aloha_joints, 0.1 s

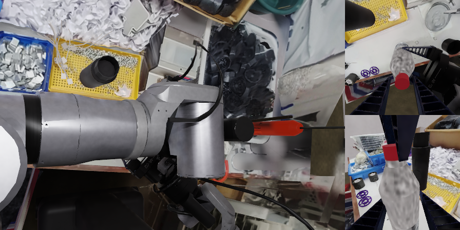R joints 12 -23 37 -96 28 -20 -58, 295 13 122, 70 71 -9, 71 -70 -4, 61. L joints -91 36 -78 -105 85 82 23, 291 13 208, 1 0 -100, -41 -91 0, 46. Camera 302 201 803, 5 -43 -90, -2 -90 43
[-1.585, 0.636, -1.369, -1.833, 1.489, 1.436, 0.409, 0.44, 0.211, -0.396, 0.638, -1.680, 0.481, -0.341, -1.006, 0.59]

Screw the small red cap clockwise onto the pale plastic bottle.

[-1.626, 0.660, -1.327, -1.848, 1.547, 1.476, 0.394, 0.45, 0.211, -0.396, 0.638, -1.680, 0.481, -0.341, -1.006, 0.19]
